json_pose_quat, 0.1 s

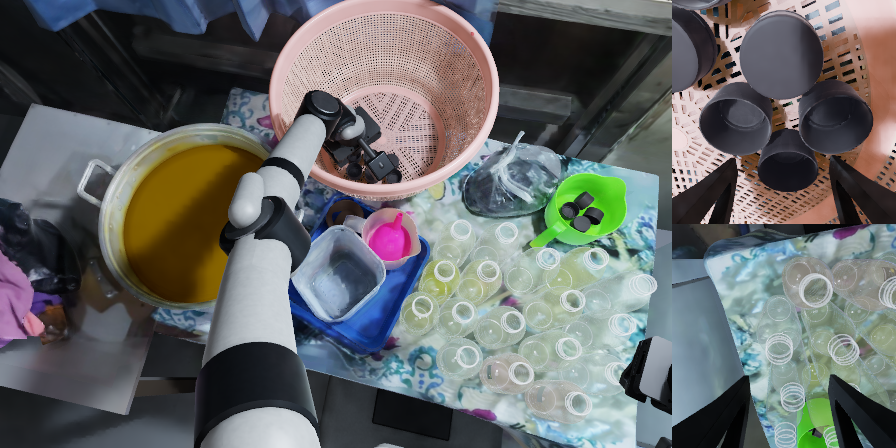R 179 -227 274, -7 4 -100, 24 97 2, 48. L 550 237 30, 8 5 -100, -77 63 -3, 58. Camera 122 84 919, 28 16 -95, 21 -97 -10
{"right": {"position": [0.179, -0.227, 0.274], "rotation": [0.035, -0.122, -0.992, -0.014], "gripper": 0.048}, "left": {"position": [0.550, 0.237, 0.030], "rotation": [0.045, -0.429, 0.902, 0.007], "gripper": 0.058}}

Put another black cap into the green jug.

{"right": {"gripper": 0.049}, "left": {"position": [0.550, 0.234, 0.028], "rotation": [0.045, -0.427, 0.903, 0.003], "gripper": 0.060}}
